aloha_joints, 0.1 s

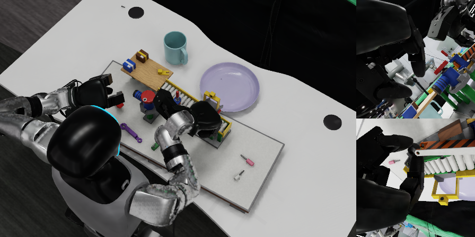R joints -42 -5 48 14 -91 75 57, 332 -47 132, 0 9 -100, 99 -14 -2, 15, tips -9 73 130, -7 98 127, -48 45 62. L joints 4 76 -30 -12 73 7 54, 277 197 182, 86 0 -52, -14 96 -24, 25, tips 5 -73 130, 6 -102 130, -40 -46 63. Camera -286 -384 1383, 42 27 -86, 55 -84 0
[0.073, 1.330, -0.521, -0.214, 1.269, 0.122, 0.939, 0.25, 0.005, -0.073, 0.130, 0.006, -0.102, 0.130, -0.040, -0.046, 0.063, -0.727, -0.095, 0.843, 0.247, -1.581, 1.310, 1.000, 0.15, -0.009, 0.073, 0.130, -0.007, 0.098, 0.127, -0.048, 0.045, 0.062]

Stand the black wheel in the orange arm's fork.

[0.073, 1.330, -0.521, -0.214, 1.269, 0.122, 0.939, 0.22, 0.005, -0.072, 0.131, 0.006, -0.102, 0.130, -0.040, -0.046, 0.063, -0.729, -0.083, 0.835, 0.261, -1.567, 1.308, 0.985, 0.00, -0.009, 0.073, 0.130, -0.007, 0.099, 0.128, -0.048, 0.045, 0.062]
